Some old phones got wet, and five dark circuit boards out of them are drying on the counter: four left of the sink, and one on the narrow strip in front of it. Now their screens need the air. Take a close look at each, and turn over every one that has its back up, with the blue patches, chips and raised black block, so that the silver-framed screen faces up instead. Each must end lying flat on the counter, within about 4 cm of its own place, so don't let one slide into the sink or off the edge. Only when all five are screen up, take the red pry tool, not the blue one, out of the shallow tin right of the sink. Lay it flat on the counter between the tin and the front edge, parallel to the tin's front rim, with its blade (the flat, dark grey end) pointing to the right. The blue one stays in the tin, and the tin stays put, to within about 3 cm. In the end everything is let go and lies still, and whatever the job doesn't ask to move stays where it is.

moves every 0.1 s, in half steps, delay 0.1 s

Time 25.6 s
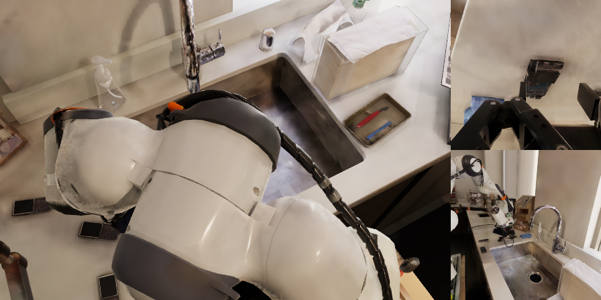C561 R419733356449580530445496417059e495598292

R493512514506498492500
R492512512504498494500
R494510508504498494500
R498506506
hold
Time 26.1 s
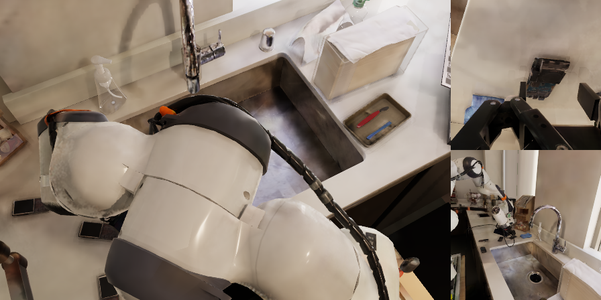C561 R418735357451581532445499416059e493600292

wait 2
R502496498
R502496498
R502496496
R502496496
R502496496
R502498496
R502498498
R502498498
R502498498
R502498498
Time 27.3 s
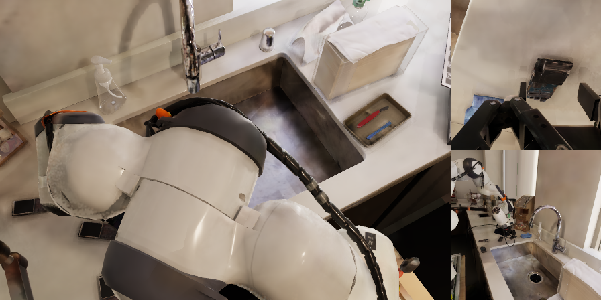C561 R418735358452581532445501416059e492601292

R502498498
R502498498
hold
hold
hold
hold
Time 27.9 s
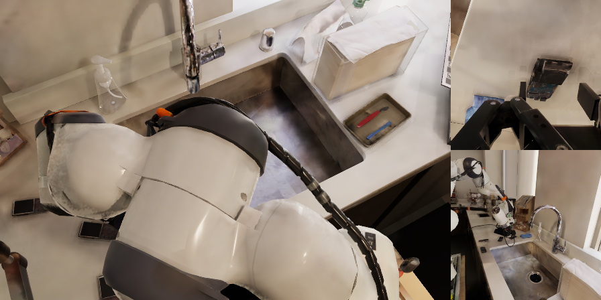C561 R418735358452581532445500416059e493601291

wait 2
R500504500500502502500
R502508502498504502500
R500516502
R498522500
R496524502500502502490e479516485
R496526502500502502490e477518483
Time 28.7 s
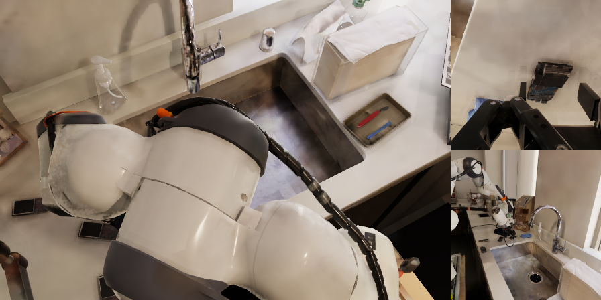C561 R419735358452582532444500417058e493601291

R494526502500502502493
R492524500
R492522504
R494520506
R494520508
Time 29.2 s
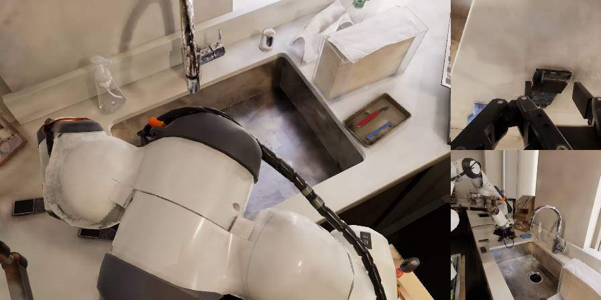C561 R419737357452581532443499418049e491601289

R494520506
R492520506
R492518504
R492516504
R492516504
